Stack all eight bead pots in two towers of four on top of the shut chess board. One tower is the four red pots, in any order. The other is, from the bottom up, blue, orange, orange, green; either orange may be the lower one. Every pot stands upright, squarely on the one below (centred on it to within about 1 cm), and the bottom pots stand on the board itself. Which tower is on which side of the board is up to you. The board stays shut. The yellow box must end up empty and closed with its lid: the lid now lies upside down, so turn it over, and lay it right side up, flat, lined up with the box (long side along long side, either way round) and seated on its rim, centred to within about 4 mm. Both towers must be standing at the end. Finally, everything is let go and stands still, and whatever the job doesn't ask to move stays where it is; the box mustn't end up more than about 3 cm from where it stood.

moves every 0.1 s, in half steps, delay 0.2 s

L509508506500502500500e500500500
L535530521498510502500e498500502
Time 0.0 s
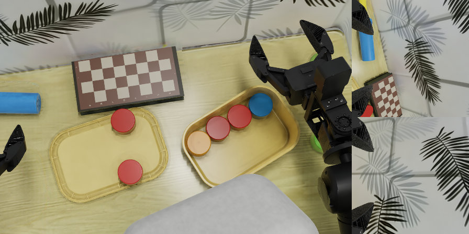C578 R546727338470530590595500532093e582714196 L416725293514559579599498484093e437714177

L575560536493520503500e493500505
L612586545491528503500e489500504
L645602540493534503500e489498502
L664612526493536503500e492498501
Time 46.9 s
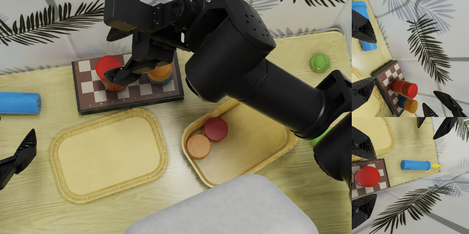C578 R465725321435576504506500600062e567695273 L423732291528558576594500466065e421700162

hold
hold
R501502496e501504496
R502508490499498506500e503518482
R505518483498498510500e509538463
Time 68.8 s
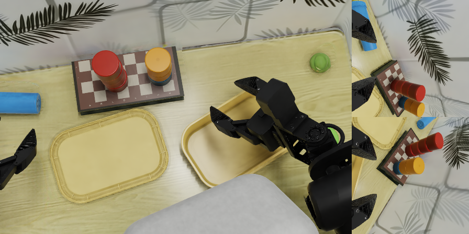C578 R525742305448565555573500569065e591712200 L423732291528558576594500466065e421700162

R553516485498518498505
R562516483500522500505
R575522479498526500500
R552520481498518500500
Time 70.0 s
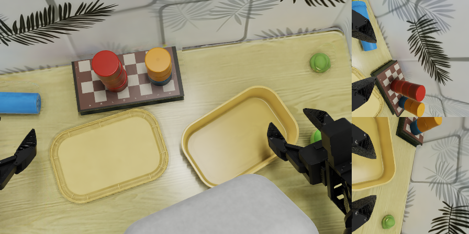C578 R558750296475565572595501533070e583697168 L423732291528558576594500466065e421700162

R552518481498516500500
R562518483500520500500e500474478
R571522478498524498500e506472477
R553520479496516497500
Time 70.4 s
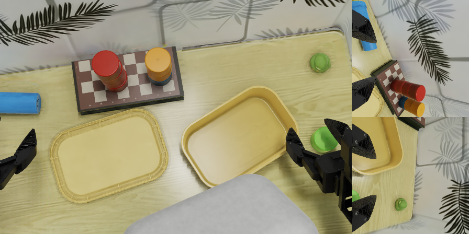C578 R570753293484565574598501520070e583692163 L423732291528558576594500466065e421700162

R533524488498510500500
R526528492500508500500e523488498
R522532492500508500500e534486502
R516528491
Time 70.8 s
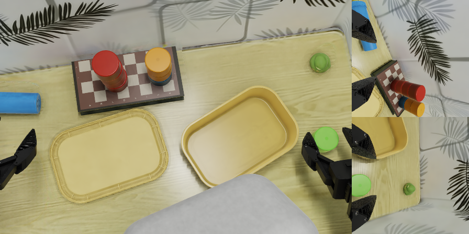C578 R578758291492565575599500510070e584689161 L423732291528558576594500466065e421700162

R510524492498502500500
R509518496
R509514497500504500500e541488507
R509514497e551484511
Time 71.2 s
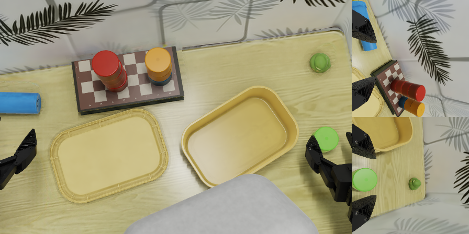C578 R581762289494566575600500508070e589687161 L423732291528558576594500466065e421700162

R505518493
R505516493498502500500
R505508497e521494506
Re523492506
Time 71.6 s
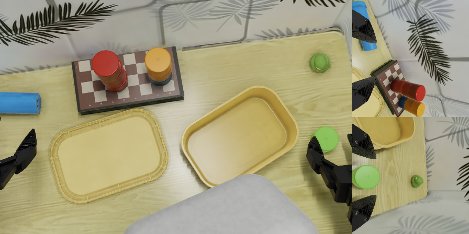C578 R582765289495566575600500506070e594686162 L423732291528558576594500466065e421700162

hold
hold
hold
hold
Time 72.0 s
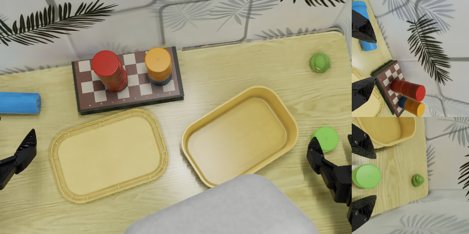C578 R582765289496566575600500506070e596685163 L423732291528558576594500466065e421700162

R498516500
R496532501
R496536501
R498530502e525504519
R500528502e531502520
R500530500
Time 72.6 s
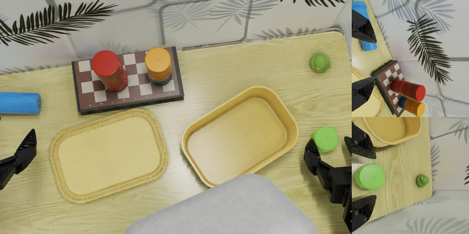C578 R582771289496566575600500505070e597687165 L423732291528558576594500466065e421700162

R498518500500500500470
R498504502500500500470
R497498504500500500476
R500498502500500500488
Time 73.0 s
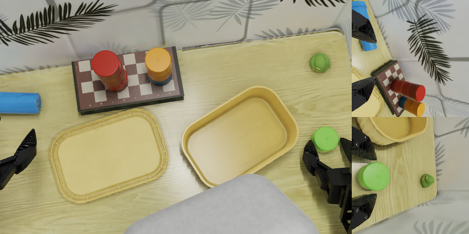C578 R582775289496566575600500506053e599687167 L423732291528558576594500466065e421700162

R500498502500500500488
R500498502500500500488
R500466502
R500432502
R501412504
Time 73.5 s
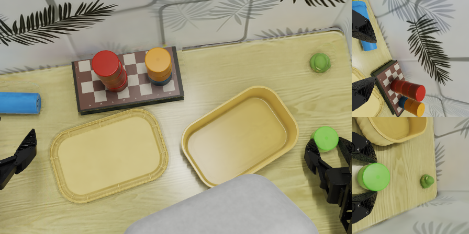C578 R581773289496567574600500505053e600686166 L423732291528558576594500466065e421700162

R502414500e523460486
R480420511502496498490e522478500
R456426520500494498490
R438448527502494500490
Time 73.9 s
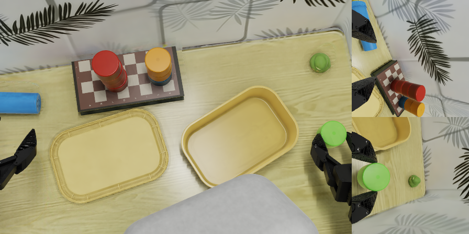C578 R580757289496566575600500506053e602683165 L423732291528558576594500466065e421700162

R435462535504494501490
R432478528500492500490
R429472534502492502490
R429474534504492503490
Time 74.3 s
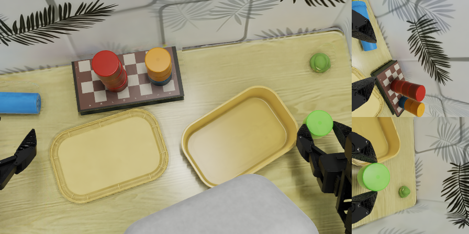C578 R568750294493567574599499510053e603688170 L423732291528558576594500466065e421700162

R429474534504494501490
R430476530502494500490
R425474533502492502490e480554564
R429474534502492502490e478552567
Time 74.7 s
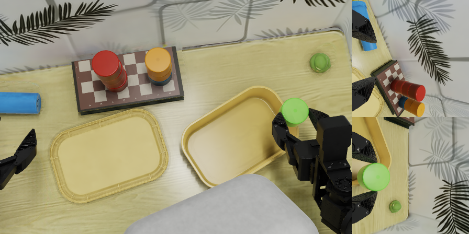C578 R555746300490567574599499514053e600699180 L423732291528558576594500466065e421700162

R431476532502492500490
R431476532502494500490
R429476532502494502490
R429474532502494502490e461536570
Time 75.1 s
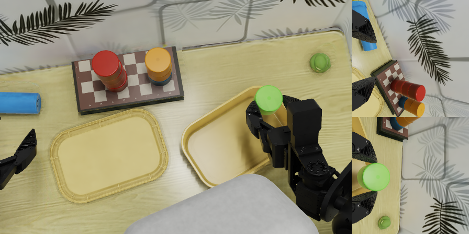C578 R541742305487567573598499519053e594709193 L423732291528558576594500466065e421700162

R429476532502494502490e466530573
R431478532502492500490
R430478530502492500490
R430476530502494502490
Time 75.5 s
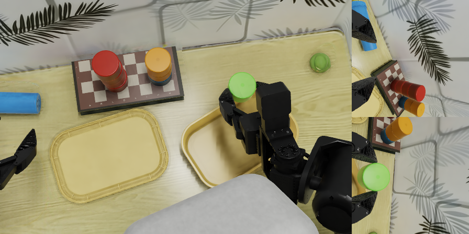C578 R528738311483567573597499523053e584715206 L423732291528558576594500466065e421700162

R430478528502494502490e458512566
R432478530500494500490e465506571
R433480531500492500490
R430476530502492500490
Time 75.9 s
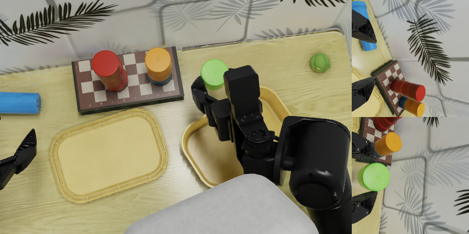C578 R514734316480567572596500527053e574718218 L423732291528558576594500466065e421700162

R432478528502494500490
R434480527500494500490e467492559
R443482524500494500490e481490558
R460486519
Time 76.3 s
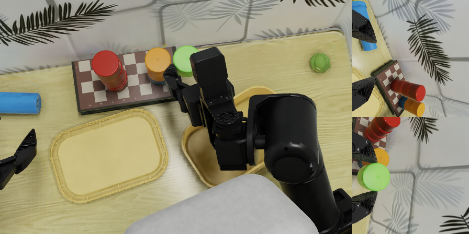C578 R501730322477566571595500531053e566718229 L423732291528558576594500466065e421700162

R469502513
R476516510500498500490e526494527
R481522507e537492531
R489518506
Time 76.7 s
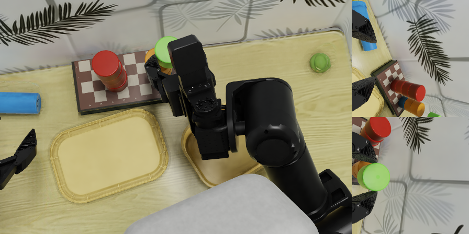C578 R493730325474566571594501533053e564717236 L423732291528558576594500466065e421700162

R487512504500496498490
R489512504e524492523
R493512507e530490528
R491512504
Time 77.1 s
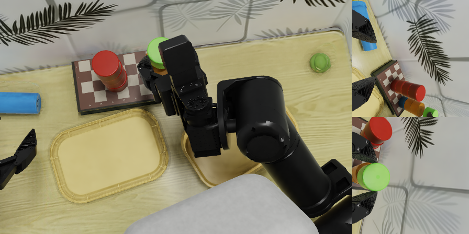C578 R491732326474566570594501534053e568716240 L423732291528558576594500466065e421700162

R489510502
R494506501e512494512
Re512494512
hold
